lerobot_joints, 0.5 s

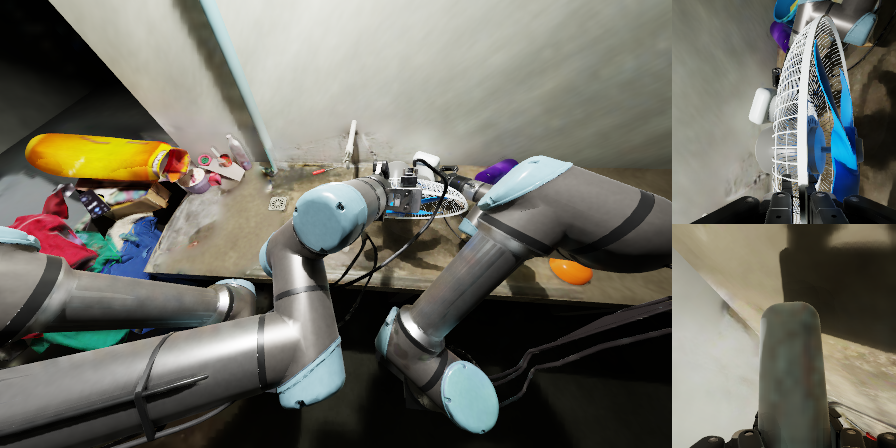R joints 54 -47 106 -183 -25 273, 738 -355 105, 73 59 -34, -67 52 -52, 46. L joints 18 -107 120 -145 -56 -141, 413 -98 381, 70 -36 -62, -67 -2 -74, 12. Camera 91 -16 746, 50 8 -86, 8 -100 -5
{"right_j1.pos": 53.6, "right_j2.pos": -47.1, "right_j3.pos": 105.6, "right_j4.pos": -182.6, "right_j5.pos": -24.7, "right_j6.pos": 272.8, "right_grip.pos": 52, "left_j1.pos": 17.8, "left_j2.pos": -107.0, "left_j3.pos": 120.5, "left_j4.pos": -145.4, "left_j5.pos": -56.1, "left_j6.pos": -141.1, "left_grip.pos": 13}

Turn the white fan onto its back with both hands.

{"right_j1.pos": 53.5, "right_j2.pos": -49.1, "right_j3.pos": 105.9, "right_j4.pos": -178.1, "right_j5.pos": -26.2, "right_j6.pos": 269.7, "right_grip.pos": 6, "left_j1.pos": 20.1, "left_j2.pos": -107.2, "left_j3.pos": 120.4, "left_j4.pos": -146.8, "left_j5.pos": -59.4, "left_j6.pos": -141.1, "left_grip.pos": 0}
